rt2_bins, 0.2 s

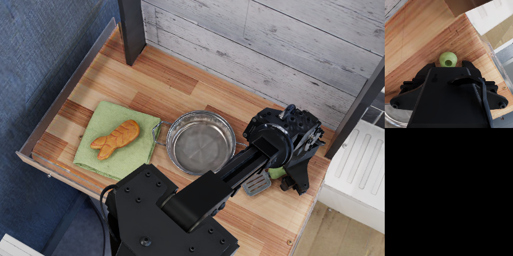R 345 -85 15, -1 -1 -100, -57 -82 1, 37. Camera 74 -89 769, 33 18 -93, 48 -87 0

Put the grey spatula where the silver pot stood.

0 125 126 149 129 130 128 65
